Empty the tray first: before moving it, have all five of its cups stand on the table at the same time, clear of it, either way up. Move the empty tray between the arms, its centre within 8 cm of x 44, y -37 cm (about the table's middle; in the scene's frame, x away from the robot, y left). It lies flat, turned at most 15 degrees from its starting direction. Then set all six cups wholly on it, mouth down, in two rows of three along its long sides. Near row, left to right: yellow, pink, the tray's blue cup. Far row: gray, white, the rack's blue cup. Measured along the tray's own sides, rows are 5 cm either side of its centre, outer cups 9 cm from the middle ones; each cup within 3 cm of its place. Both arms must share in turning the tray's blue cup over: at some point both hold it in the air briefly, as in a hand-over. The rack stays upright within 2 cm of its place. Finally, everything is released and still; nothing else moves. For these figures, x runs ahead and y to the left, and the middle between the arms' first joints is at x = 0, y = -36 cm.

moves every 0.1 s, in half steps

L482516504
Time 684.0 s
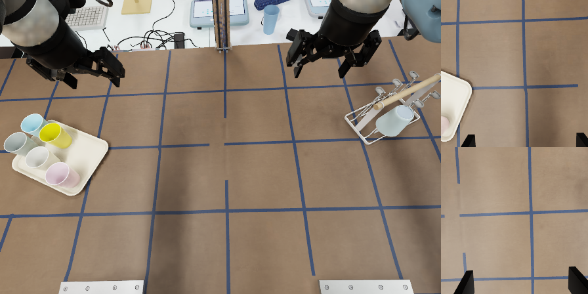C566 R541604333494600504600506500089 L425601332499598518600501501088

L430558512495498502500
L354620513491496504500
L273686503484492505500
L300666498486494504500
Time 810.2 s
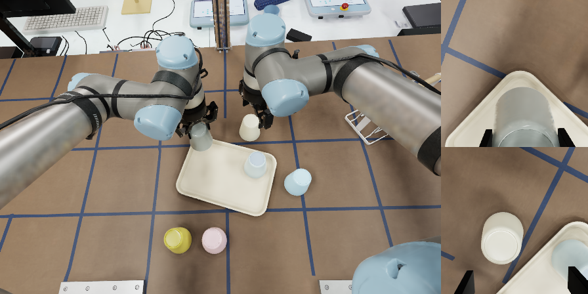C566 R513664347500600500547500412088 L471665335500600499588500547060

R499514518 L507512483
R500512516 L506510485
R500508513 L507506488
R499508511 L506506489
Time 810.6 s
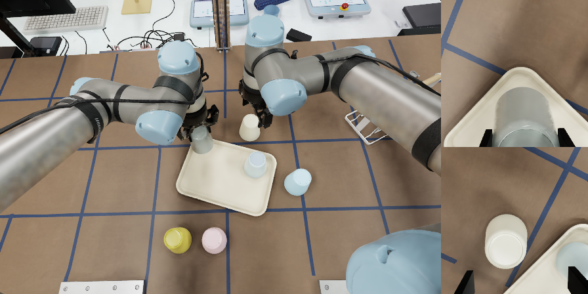C566 R513666348500600500547500412088 L471666334500600499588500547060

R499506511 L506506489
R499506511 L506506489
R499506511 L506506489
R499506511 L505504491
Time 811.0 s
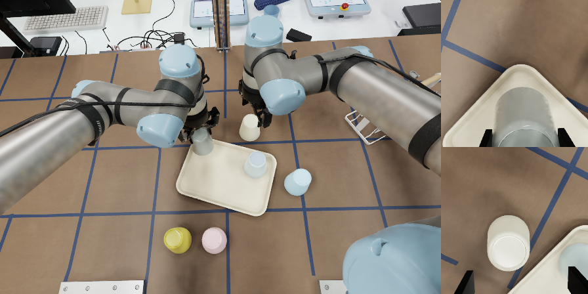C566 R513667349500600500547500412088 L472667333500600499588500547060

R500506509 L505504491
R500506509 L504502493
R500504509 L504502493
R500504509 L504502493
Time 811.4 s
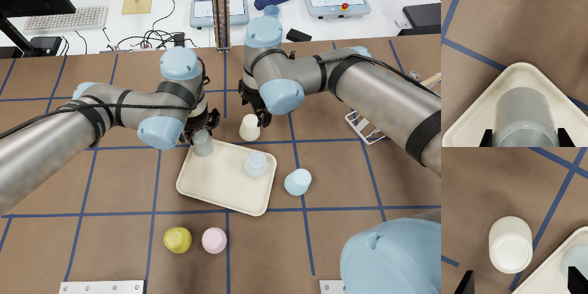C566 R513668350500600500547500412088 L472668332500600499588500547060

R500504509 L504502493
R500504509 L504502493
R501504507 L504502493
R501504507 L504502493
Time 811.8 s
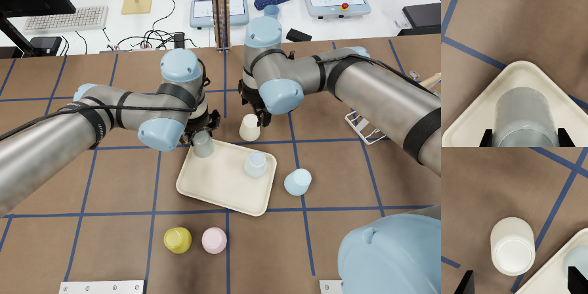C566 R513669351500600500547500412088 L472669331500600499588500547060

R499504506 L504504493
R499502506 L504504493
R498502508 L504504493
R499502506 L504502493
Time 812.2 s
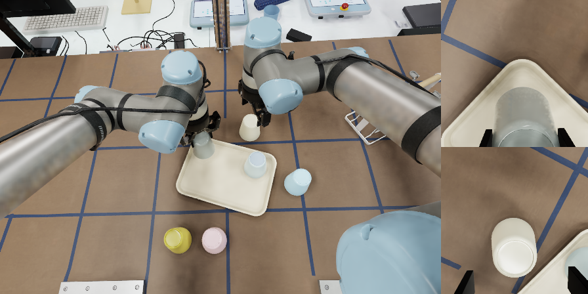C566 R513669352500600500547500412088 L472669331500600499588500547060

R499500506 L503500495
R500500504 L502498496
L502498496
L502498496
L503498499
L503498499
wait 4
R500510500 L499508502
R499522502 L501518503
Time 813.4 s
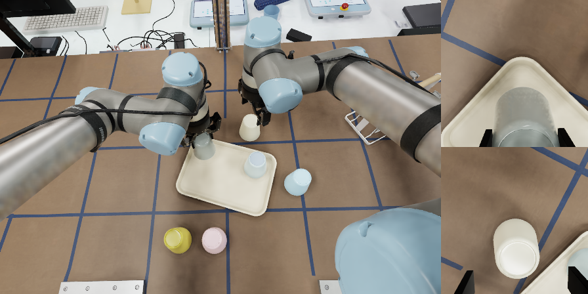C566 R513669352500600500547500412088 L473669330500600500588500547060

R497532501 L501528503
R498542499 L501538503
R498546499 L500542500
R498548499 L500544500
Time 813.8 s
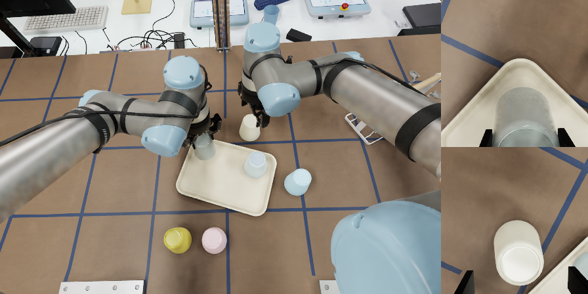C566 R513674353500600500547500412088 L473673331500600500588500547060

R498546499 L500544500
R499544497 L498546499
R499540497 L499546497
R499538497 L499546497
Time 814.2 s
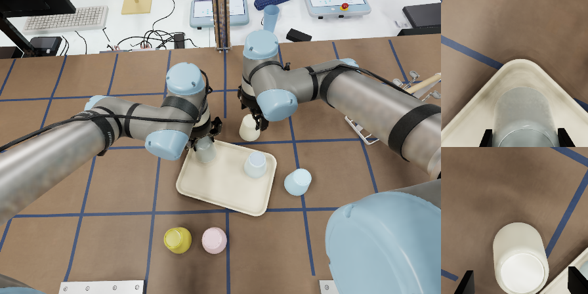C566 R513679353500600500547500412088 L473677331500600500588500547060

R499538497 L499540497
R499536497 L498534499
R499534497 L498528499
R499530497 L498524499
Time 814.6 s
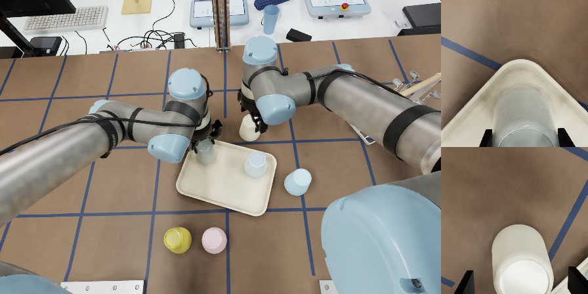C566 R513683353500600500547500412088 L473681331500600500588500547060

R499524497500500500460 L498518499499500502527
R500516496500500500460 L498514499499500502527
R500510496500500500460 L498510499499500502527
R500506496 L499508497500500500527
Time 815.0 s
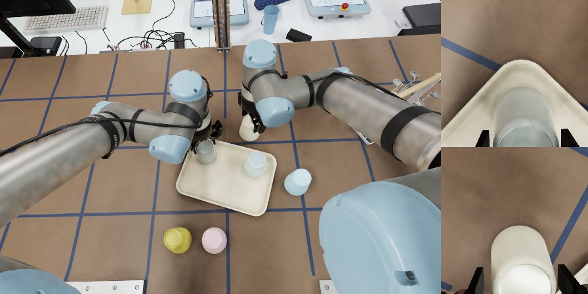C566 R513684353500600501547501412067 L473682331500600500588500547074

R499504497498500499460 L499506497500500500521
R499504497498500499460 L499504497500500500506
R500478496498500499460 L500478496
R498454495498500499460 L499452493
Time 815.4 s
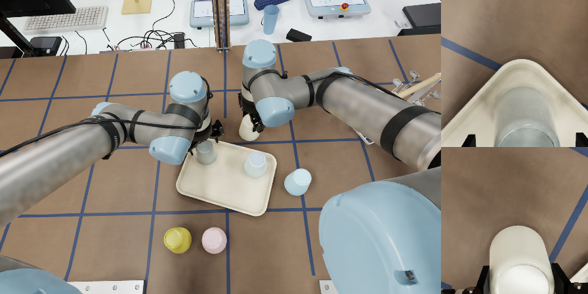C566 R513684353500600500547500412061 L473683330500600500588500547087

R492426482 L503422461
R481402472 L509398434
R473394458 L511390401
R467394448 L514392375
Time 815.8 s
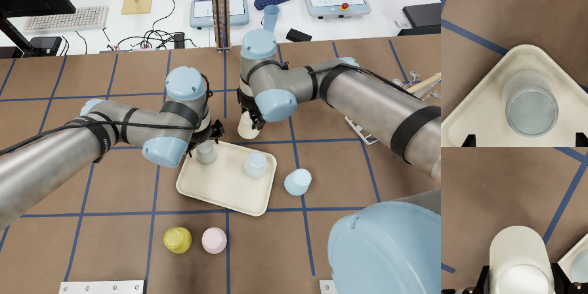C566 R511674350500600500547500412061 L474672323500600500588500547087

R464396441 L515394360
R464398437 L515396351
R472422451 L511422383
R472424451 L511424383
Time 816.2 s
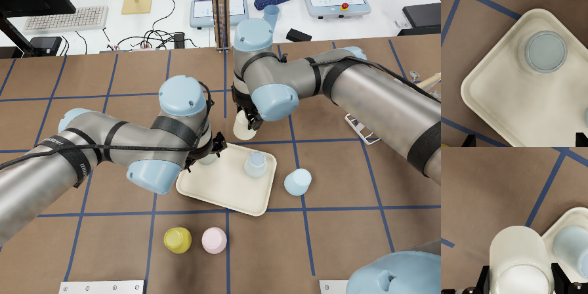C566 R507663343500600500547500412061 L476661307500600500588500547087

R472424451 L511424383
R473428453 L510428389
R474432456 L511432397
R478456465 L508456415
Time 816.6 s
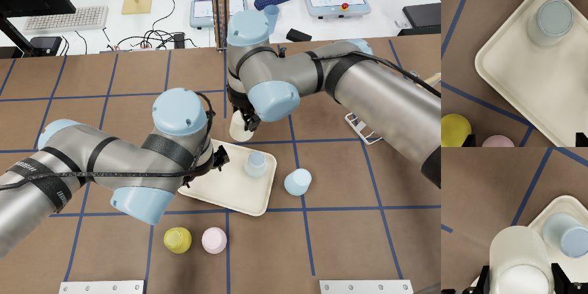C566 R504655338500600500547500412061 L477653294500600500588500547087

R481478472 L507478433
R486496476 L505498446
R488510480 L505510453
R491518479 L503516456
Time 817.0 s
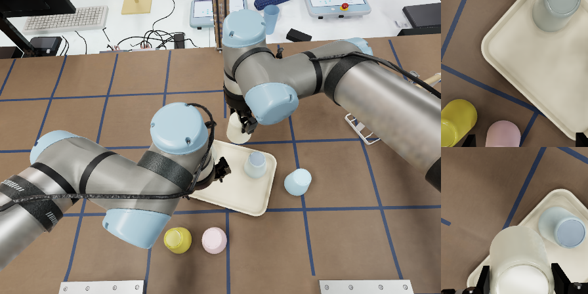C566 R502653335500600500547500412061 L478652287500600500588500547087

R490520481 L504520459
R490522481 L504520459
R490522481 L503522461
R490522481 L503522461
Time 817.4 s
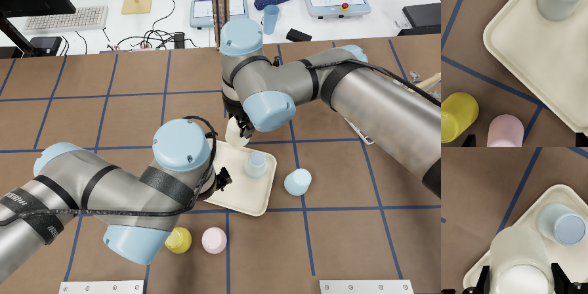C566 R501656333500600500547500412061 L478655282500600500588500547087

R490522481 L505522462
R490522481 L505522462
R490522481 L506522460
R492522482 L506522460
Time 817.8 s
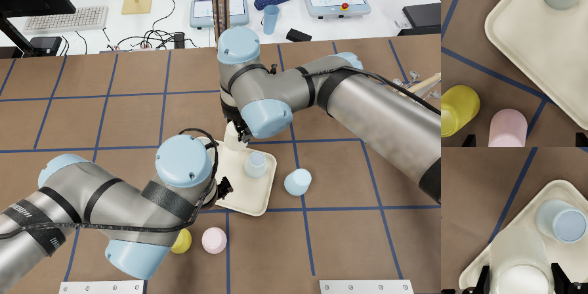C566 R499658331500600500547500412061 L479658277500600500588500547087

R492522482 L504522459
R492524482 L503522461
R490524481 L503522461
R490524481 L505520462
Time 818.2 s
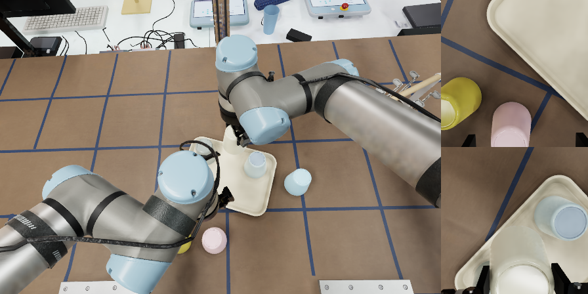C566 R498661329500600500547500412061 L479661272500600500588500547087

R489524483 L504520463
R492520486 L505514471
R493520487 L504514472
R493518487 L503514474
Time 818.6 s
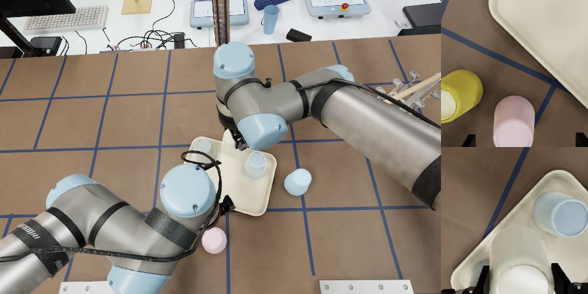C566 R497663328500600500547500412061 L480663268500600500588500547087

R495518488 L502512476
R493516487 L502512476
R495516488 L504512477
R495516488 L503510479
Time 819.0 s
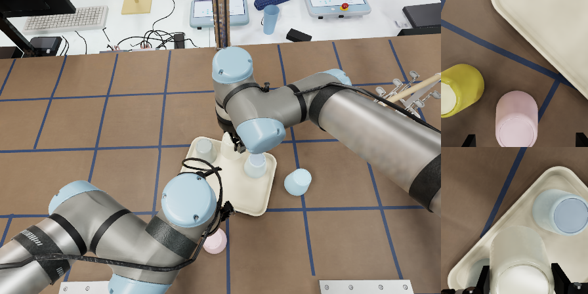C566 R496665327500600500547500412061 L480665265500600500588500547087

R495514488 L503510481
R497514489 L502508483
R497512489 L501508485
R496512491 L501506485
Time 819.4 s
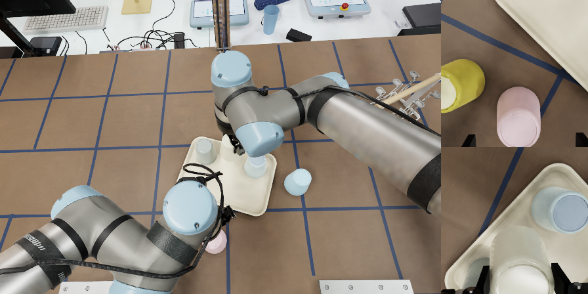C566 R496666326500600500547500412061 L480667263500600500588500547087

R498510492 L502506488
R498510492 L502504488
R498510492 L501504489
R498508492 L501502489
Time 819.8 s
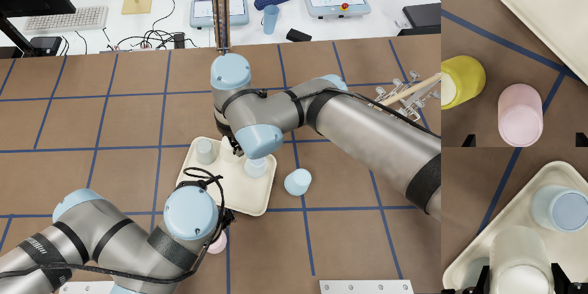C566 R495667325500600500547500412061 L481668262500600500588500547087

R498508495 L502502492
R498508495 L502502492
R498508495 L501502494
R498506495 L501502494
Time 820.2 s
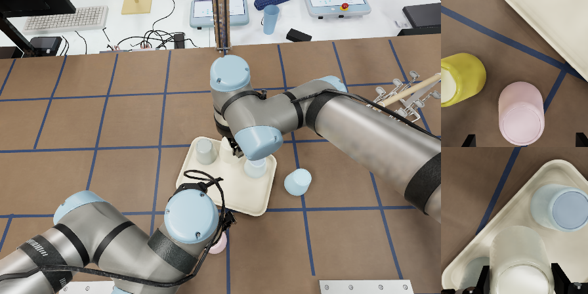C566 R495668325500600500547500412061 L481668261500600500588500547087

R498506495 L501502494
R498506495 L501500494
R498506495 L501500494
R498506495 L501500494
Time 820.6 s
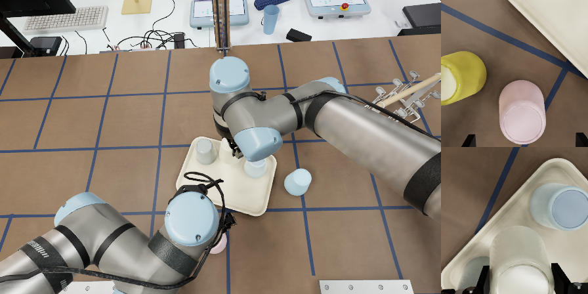C566 R495668324500600500547500412061 L481669260500600500588500547087

R498506495 L501500494
R499506497 L501502494
R499504497 L501500494
L500500496
